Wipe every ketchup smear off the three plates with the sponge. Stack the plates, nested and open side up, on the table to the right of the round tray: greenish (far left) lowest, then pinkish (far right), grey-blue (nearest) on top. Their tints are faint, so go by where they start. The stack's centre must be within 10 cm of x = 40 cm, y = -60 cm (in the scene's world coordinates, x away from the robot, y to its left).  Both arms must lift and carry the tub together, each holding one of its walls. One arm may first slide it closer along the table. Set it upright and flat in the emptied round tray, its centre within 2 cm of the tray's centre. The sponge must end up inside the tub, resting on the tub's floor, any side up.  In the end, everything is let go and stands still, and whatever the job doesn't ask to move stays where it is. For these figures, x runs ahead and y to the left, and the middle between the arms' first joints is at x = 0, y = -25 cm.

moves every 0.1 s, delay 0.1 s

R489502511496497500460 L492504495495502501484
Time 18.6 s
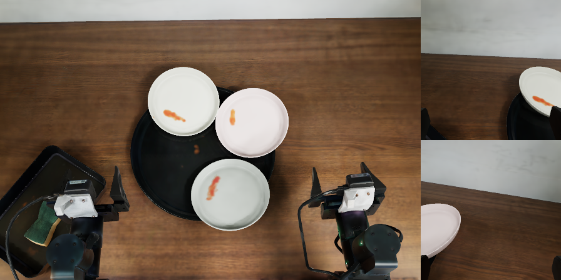C568 R568686310497515599599485505094 L442679307493510599600494507094

R479505522492493501460 L485508490489504502484
R465510536484489501481 L479505484485509503493
R457501545483488502500 L483495482484516504500
R451488553485486503500 L487498481481523504500
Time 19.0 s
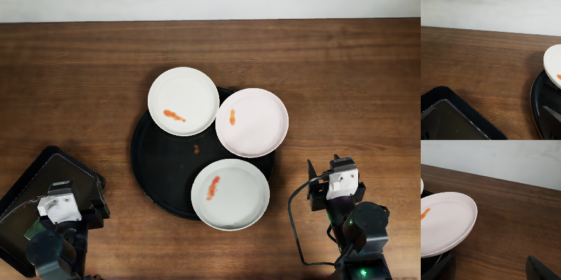C568 R560691318486529595597487518054 L430687302485530594598495517079

R450483555486486504500 L491496483482528506500
R447481556486485506500 L487492486485530510500
R443481556486483507500 L479490487487529515500
R441487555485482507500 L469495486487526518500
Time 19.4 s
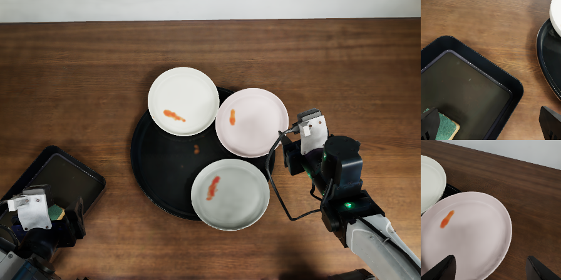C568 R545691336473550582594493534054 L423693294503560580599488505079

R439491553485482507500 L462502484484523519500
R439498552485481507500 L458511481481521518500
R439504551485481507500 L456519477477518516500
R441514548486482507500 L462520478479515513500
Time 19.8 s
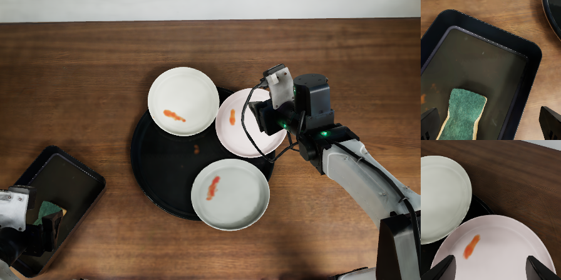C568 R527695357457567561586509551054 L411697289513578562599496484079

R442521545487482507500 L468518480481512510500
R451522536490484506500 L476513484487508508500
R460520528492486506500 L481508488491505506500
R470510518496489505500 L487503493495503504500
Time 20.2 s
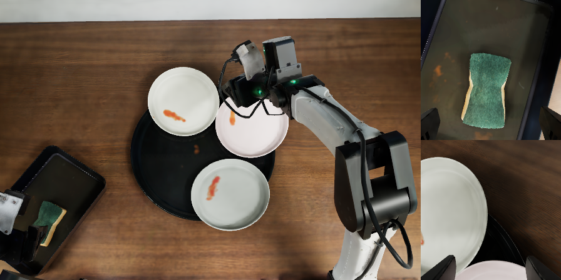C568 R514706371447574542577521560054 L404704283513588546597499475079

R476504513499492504500 L490498498498502503500
R482498507500494504500 L492496500
R486496503501495503500 L493495501
R489496501501496502500 L494496502
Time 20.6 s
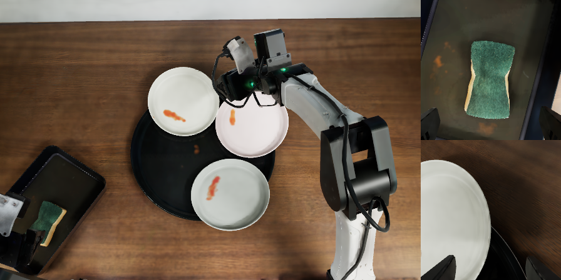C568 R510708374444573539574524563054 L403704283513589543596500473079

R490496501501497502500 L494495502
R491496502501497502500 L494495502
R491496502500497502500 L494495502
R491497502500497502500 L494495502
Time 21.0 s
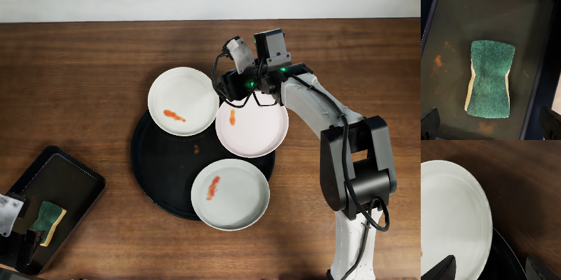C568 R510708373443573538574524563054 L403704282512589543596500473079

R491497502501498502500 L494495502
R491498502 L494495502
R492498502 L494495502
R492498502 L494495502
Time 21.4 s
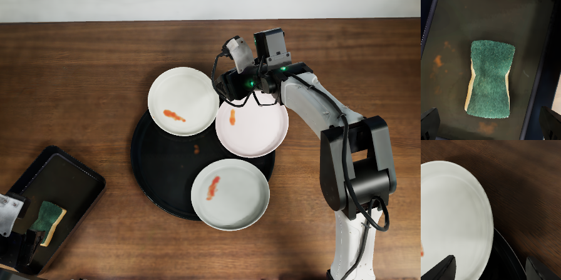C568 R510707373443573538573525563054 L403704282512589543596500473079

R491498501 L495496502
R492498502 L497498502
R492498502 L499499502
R492498502
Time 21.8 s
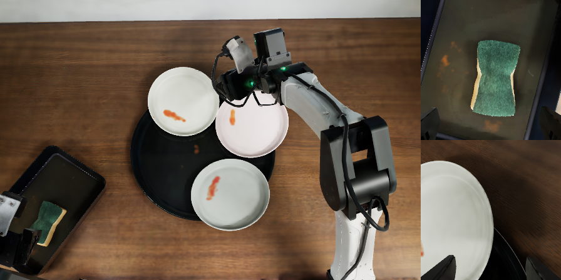C568 R510707373443573538573525563054 L402703283511589544596501473079

R491498502
R492498502
R492498502
R493497502
R493497502
R493497502
